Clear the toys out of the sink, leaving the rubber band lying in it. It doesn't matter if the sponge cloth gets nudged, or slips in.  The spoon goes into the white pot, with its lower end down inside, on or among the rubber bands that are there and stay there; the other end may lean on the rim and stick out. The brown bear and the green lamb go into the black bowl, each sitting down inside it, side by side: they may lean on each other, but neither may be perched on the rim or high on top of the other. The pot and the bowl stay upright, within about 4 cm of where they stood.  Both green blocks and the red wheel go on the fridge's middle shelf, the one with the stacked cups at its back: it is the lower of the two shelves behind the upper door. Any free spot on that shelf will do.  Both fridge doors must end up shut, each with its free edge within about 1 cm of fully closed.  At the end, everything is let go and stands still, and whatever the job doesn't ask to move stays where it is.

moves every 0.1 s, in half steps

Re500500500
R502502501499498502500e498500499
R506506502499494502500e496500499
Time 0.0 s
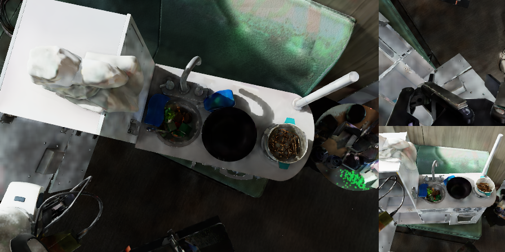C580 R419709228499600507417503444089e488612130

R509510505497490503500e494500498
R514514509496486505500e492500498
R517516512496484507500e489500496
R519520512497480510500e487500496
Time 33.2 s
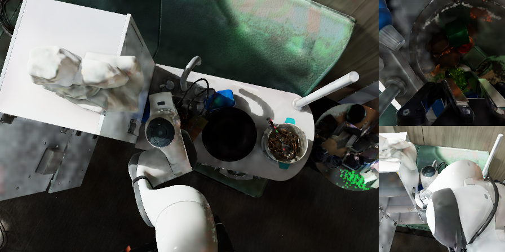C580 R487766304500595532440526424040e502636193

R501500498498500499460
hold
hold
hold
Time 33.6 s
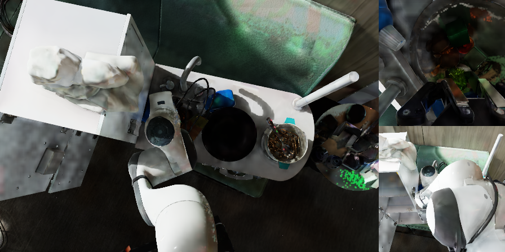C580 R488766304500595532440525424040e502636193

hold
R501470496
R502438492
R512396487498498499490
R524362478497496497490
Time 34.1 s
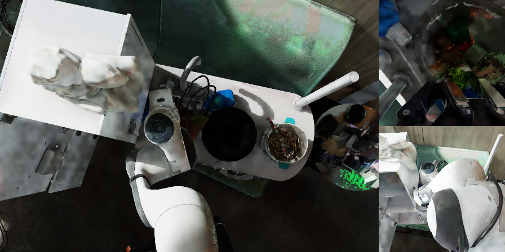C580 R488760305500595531439524424040e502634190

R535342469496494492490
R542338459493492489490
R545344451491490489490
R546350449489490488490
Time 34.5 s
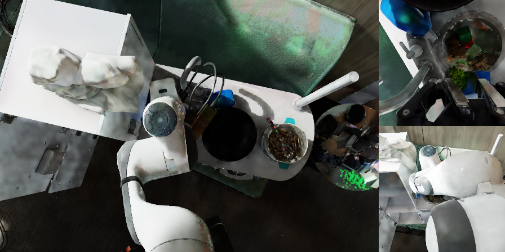C580 R494737302504596528442525422040e500625179

R539374456490490491490
R533396462494490492490
R520436471495492496490
R509468478496494499490
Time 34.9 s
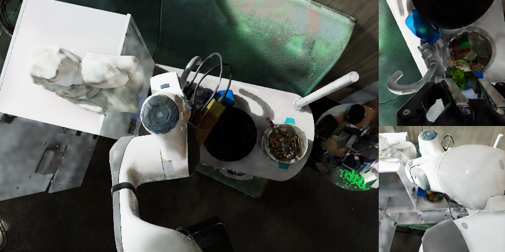C580 R498722299507597525445525420040e497620171

R503490484
R500498487
R501498490
R501498490
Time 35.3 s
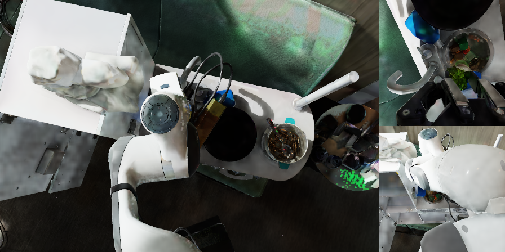C580 R498721298507597524446524419040e496619170

R501498492
R501498492
R501498492
R501498492
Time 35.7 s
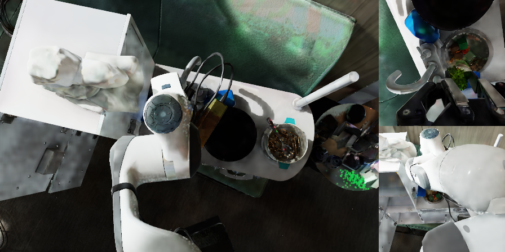C580 R498721298506597524447523419040e497619170

R500498494
R499498496
hold
hold
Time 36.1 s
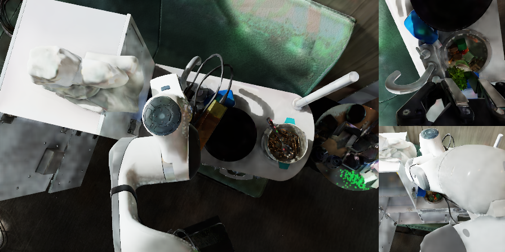C580 R498721297506597524447524419040e496619169

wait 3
R527500494497498497490
R555500484494494494490
R582498474488490490490
R598496468487488488490
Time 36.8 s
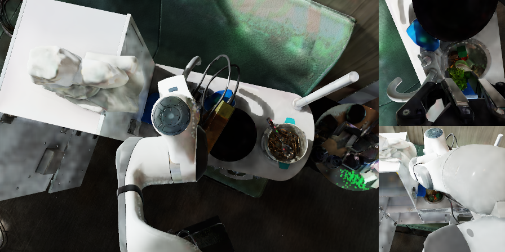C580 R506721294508597521450522417040e497619168

R598494468486488485490
R595504472484486484490
R592516475483484482490
R586524479483484482490
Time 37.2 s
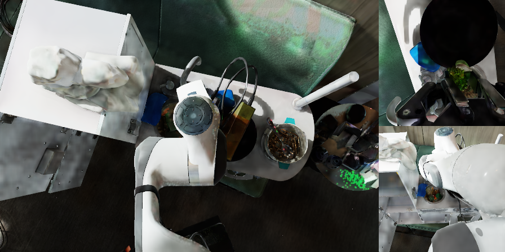C580 R518722289513598515455519413040e498618167

R567548494483484482490
R546570506482486484490
R528582517483486486490
R518574523487490489490
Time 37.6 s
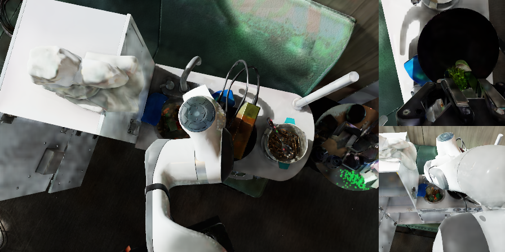C580 R526730286520598508464515408040e501620170

R512564527490494491490
R510552528494496492490
R510542528496498492490
R509536526496500492490
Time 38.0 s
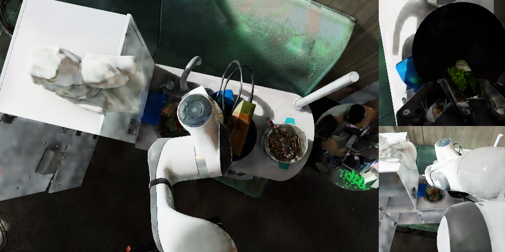C580 R526736286521598505468512406040e504623175

R509528526498502493490
R509526526500502494490
R509524524500502494490
R507526523502502494490
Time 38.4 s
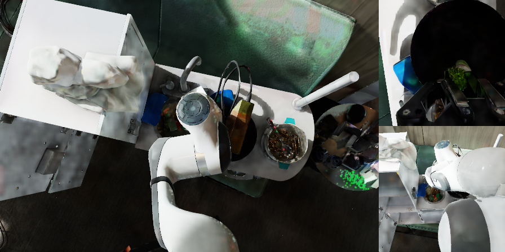C580 R526740286522597504469511406040e505624177

R507528523
R507528523
R507524525
R507520525
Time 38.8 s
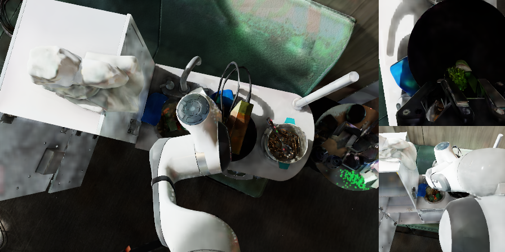C580 R527742286523597503469510406040e505625177

R506516527503504497490
R504512527503504497490
R504512527503502497515
R505512525504502495515
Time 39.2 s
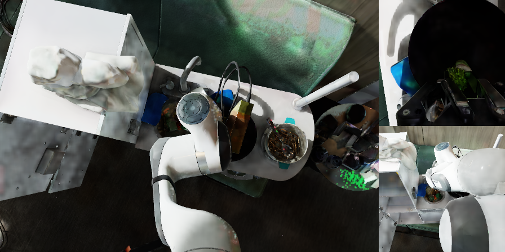C580 R527742287523597503468510406043e505625178

R503512522503502497515
R503510518503502499509
R503506511
R503500505
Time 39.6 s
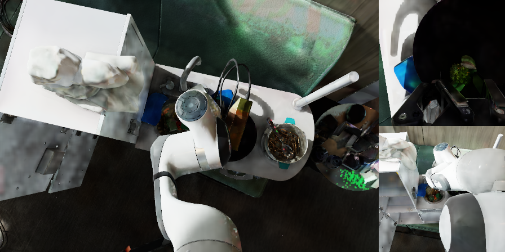C580 R527744289524597504467511406055e506627180

hold
R501496498
R499496496
R499498496
R499498496
R499498496
R499498496
R499498496
R499498496
R499498496
R499498496
R499498496
R499498496
R499498496
R499498496
R499498496
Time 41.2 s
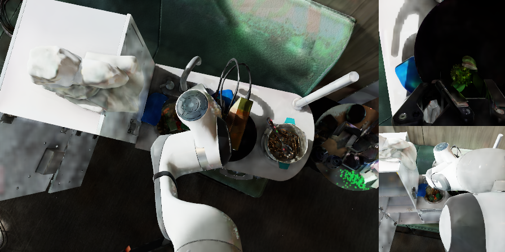C580 R527744289524597504467512406055e506627180

hold
hold
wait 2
R495474503
R488446505
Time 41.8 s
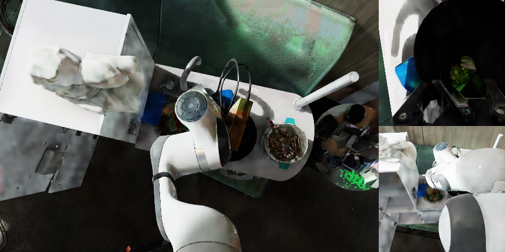C580 R527743289524597504467512406055e505626180

R461420504499494504500
R434404502498488508500
R413430497494478513500
R403464494493472517500
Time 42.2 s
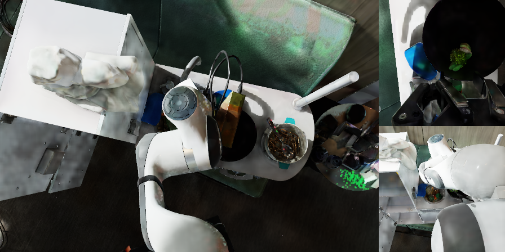C580 R518731291521597508473514405055e502623175

R410496492491472516500
R418532493490470518500
R425554497492468518500
R432560503494470519500
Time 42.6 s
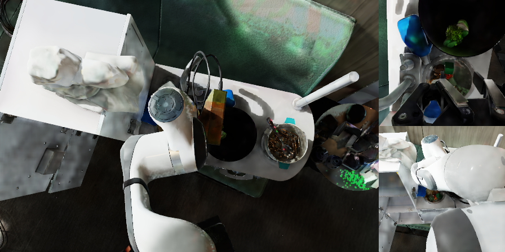C580 R506733289514599507486509401055e500622175

R435570513496470520491
R442570517496472520491
R448566519496476518494
R455558521497480516500
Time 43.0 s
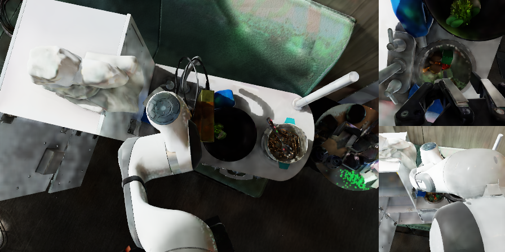C580 R499742290508599507497507400046e502625178

R464544520498484514500
R469536519498486514500
R473528519498488512500
R475524519498488512500
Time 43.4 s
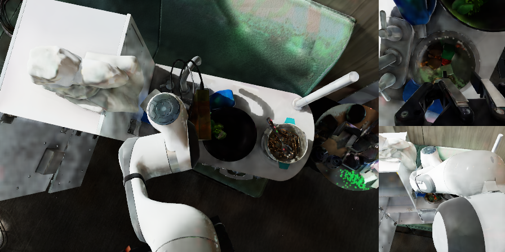C580 R496747290504600506502506400046e503626181

R475522519499490510500
R477522520499490510500
R477522520499490510500
R477524520498490512500
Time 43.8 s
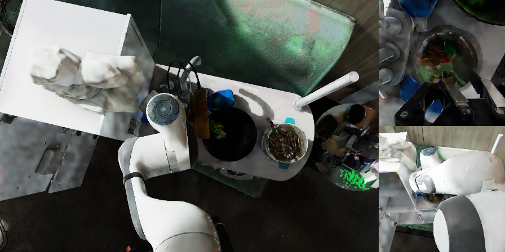C580 R493749290502600506506506400046e504627182

R481520519499492510500
R486514519499494510500
R488510519499496508500
R490506520499498508500
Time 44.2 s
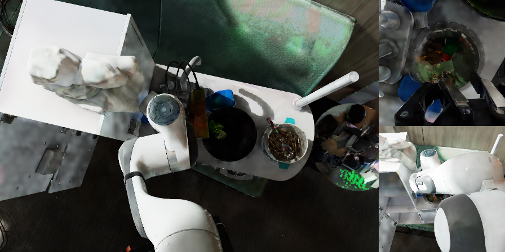C580 R492751290501600506508506401046e504628183

R490506520499498508500
R490506518498498508500
R493506517498498506500
R494506511
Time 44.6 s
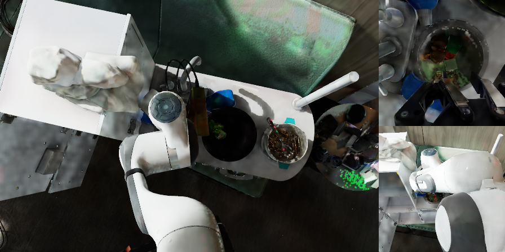C580 R491751292499600507508507401046e505629184

R497504503
hold
R501498496
R502496494
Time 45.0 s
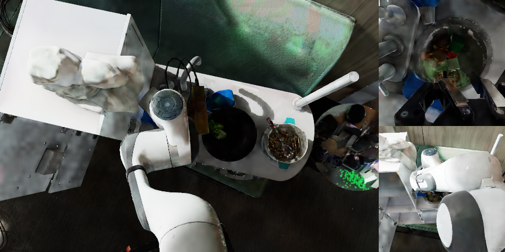C580 R491752293497600506509506401046e505630185

R502496494
R502496494
R502496494
R503496497
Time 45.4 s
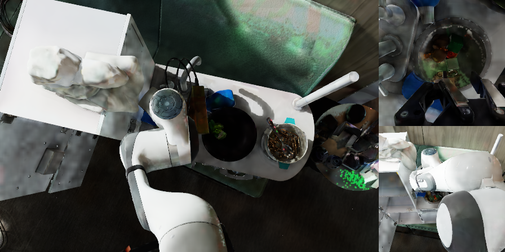C580 R491752293498600505509506401046e505631186

R503496497
R503496497
R498522499
R493548502500498500500
R489576507
R486602512503496499500
R488590517
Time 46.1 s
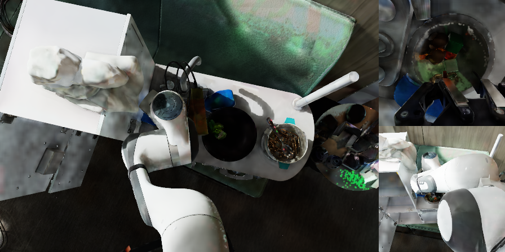C580 R490759292497600504511504401046e506633188

R490580518
R492566518
R495556522505502497500
R497554522506502495500
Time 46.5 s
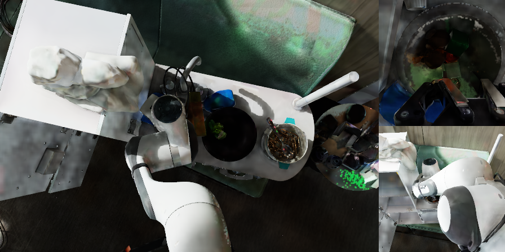C580 R489768292496600503512504401046e507637192

R497542522506504495500
R497532522506504495500
R498522520505504497500
R498516520505504497500
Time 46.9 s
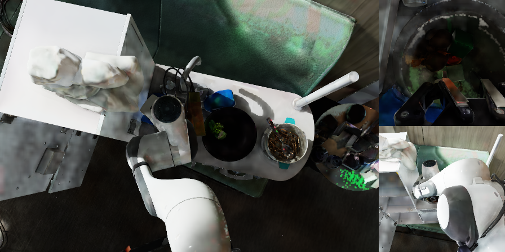C580 R489770293496600503512503401046e507639194

R498514518505504497500
R499516516505504497500
R498516512505502497460
R498512508503502499460
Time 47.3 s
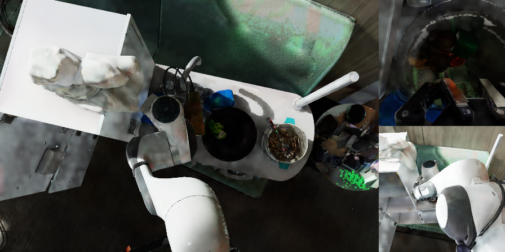C580 R489772294497600505511505401039e507640195

R499506504503500499460
R501500503503500499467
R502498501500500500471
R503498499500500500471
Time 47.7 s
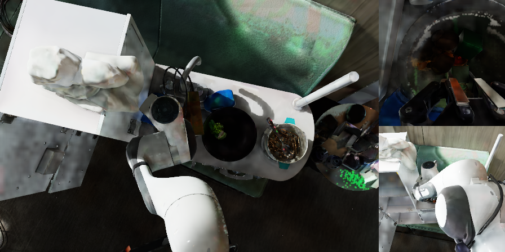C580 R488773295498600506511506401029e507640195

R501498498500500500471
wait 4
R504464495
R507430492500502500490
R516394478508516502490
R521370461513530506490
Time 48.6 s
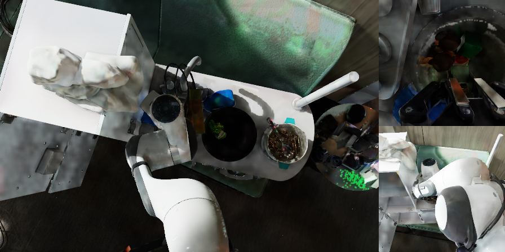C580 R489765297497600509507509401029e506637192

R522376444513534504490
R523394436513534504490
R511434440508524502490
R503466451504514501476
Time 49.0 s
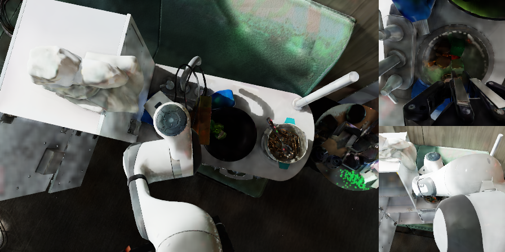C580 R493751293498599516492516402013e503627182

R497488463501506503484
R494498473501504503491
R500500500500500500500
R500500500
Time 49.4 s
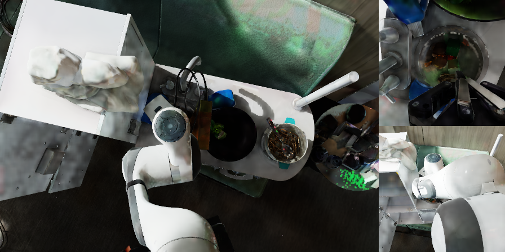C580 R493751291498599517491517402000e502626180

hold
hold
R494516506496492499516
R487534508492484499516
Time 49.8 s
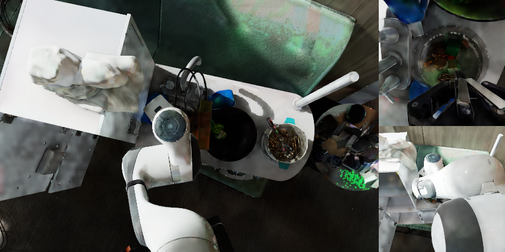C580 R493751291498599517491516402008e503626181

R479556514486474498532
R473572519482466498522
R474576521482468498528
R480576523484472499522
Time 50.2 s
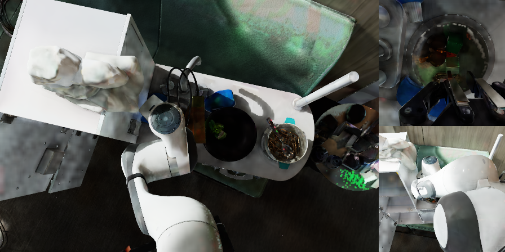C580 R489759292498599510503510401036e504631186

R491570522488478498514
R498564518490484497500
R501560515494488498500
R502558513494492498500
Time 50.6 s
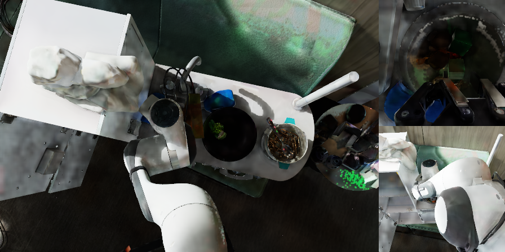C580 R488768293497600507508507401045e506636192

R503542511496492499500
R502526513499494497500
R502514513501494498500
R502508513501494498500
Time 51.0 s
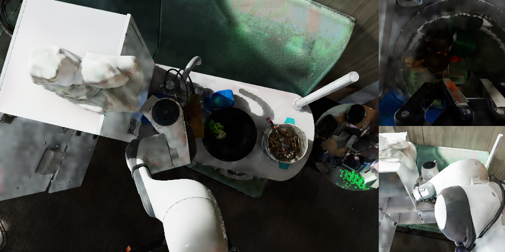C580 R488771293497600505508506401045e506639194

R501506511
R501506511
R501508509501494498460
R500506506500496500460
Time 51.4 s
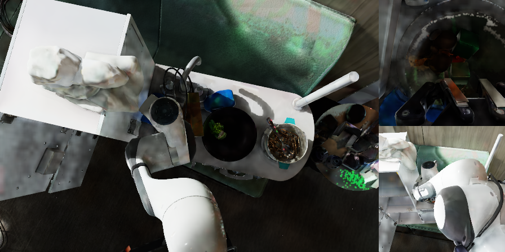C580 R488772294498600506510506401042e506639195

R501504503500498500460
R500502500500498500468
R501502498500500500471
R501502498500500500471
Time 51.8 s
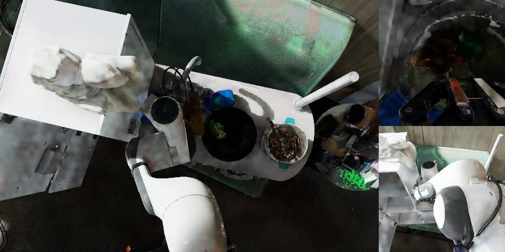C580 R488772295498600506511506401029e506639195

R501502498500500500471
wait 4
R501466496
R502430492500502500490
R510394480508516502490
R520364464513530504490
